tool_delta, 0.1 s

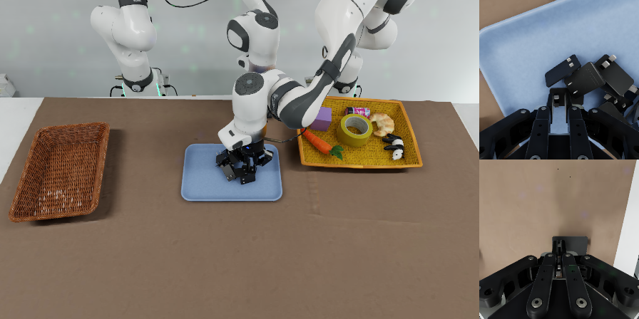R 86 837 826, -1 100 -8, -1 8 100, 6. L 59 836 574, 7 100 0, -96 7 28, 18. Camera 868, 2 81 58, 100 -2 0

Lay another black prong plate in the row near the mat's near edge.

R501500507500499501494 L497499507500501500499
